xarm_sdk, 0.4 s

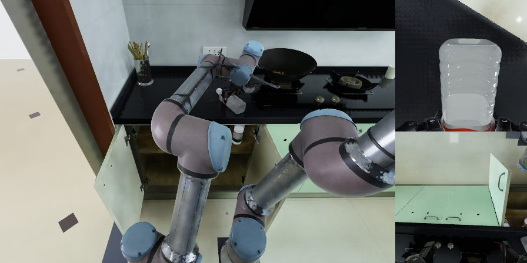R 146 -548 397, 49 -11 -87, 5 99 -10, 88. L 632 -193 33, 30 16 -94, -47 88 0, 59. Camera -255 -2 583, 75 -2 -66, -2 -100 1
right.set_servo_cartesian([146.0, -548.0, 397.2, -173.4, 29.4, -179.7])
right.set_gripper_position(849)
left.set_servo_cartesian([631.9, -193.4, 33.3, 179.8, 19.8, -151.9])
left.set_gripper_position(573)

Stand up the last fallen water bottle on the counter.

right.set_gripper_position(850)
left.set_servo_cartesian([631.8, -193.0, 58.9, 179.8, 19.8, -151.9])
left.set_gripper_position(185)
